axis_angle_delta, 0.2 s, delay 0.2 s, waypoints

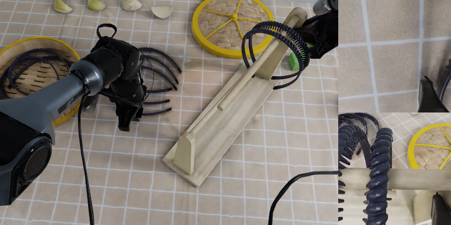R 544 -187 194, 42 67 -62, 86 -52 2, 11. L 426 127 17, 10 -6 -99, 99 -2 10, 23. Camera 6 0 753, 50 6 -86, 12 -99 0

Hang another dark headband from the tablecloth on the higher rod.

right position: 0.0 0.0 0.0; rotation: -0.02 -1.00 -0.06 0.1; gripper: 0.6
left position: 0.0 -0.1 -0.8; rotation: -0.05 -0.69 -0.72 0.7; gripper: 2.4
